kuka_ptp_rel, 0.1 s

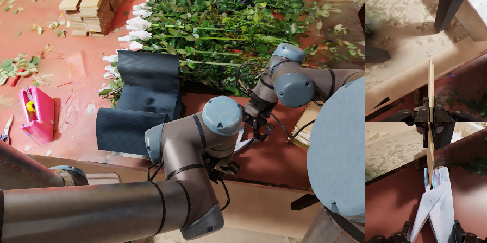R joints 92 -66 111 -109 -73 32, 424 -76 17, -42 28 -87, 55 84 0, 64. L joints 26 -86 131 -134 -91 -35, 297 -1 61, -1 0 -100, 48 88 -1, 5. Camera 71 2 757, 46 16 -87, 16 -98 -9

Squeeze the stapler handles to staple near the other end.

R: PTP_REL {A1 -0.01, A2 -0.02, A3 0.04, A4 -0.06, A5 0.01, A6 -0.01}
R: GRIP(29.7)
L: GRIP(0.0)
